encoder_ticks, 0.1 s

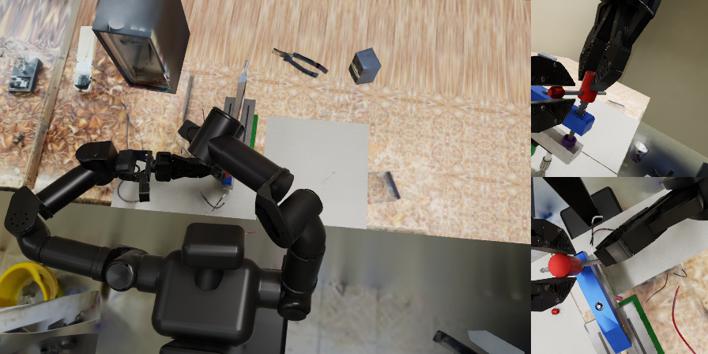R joints 23 -179 -59 -86 -137 76 19, 335 22 221, 1 2 -100, 90 -44 0, 30. L joints 66 97 56 -119 15 -44 -15, 341 80 202, 14 -97 -18, -44 10 -89, 16. Camera -20 -146 1445, 28 3 -96, 13 -99 0
2304,9,1382,1064,492,2915,2269,30,2804,3147,2690,690,2219,1552,1878,16

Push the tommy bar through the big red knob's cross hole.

2304,12,1382,1062,491,2915,2269,0,2824,3154,2698,698,2079,1526,2023,0
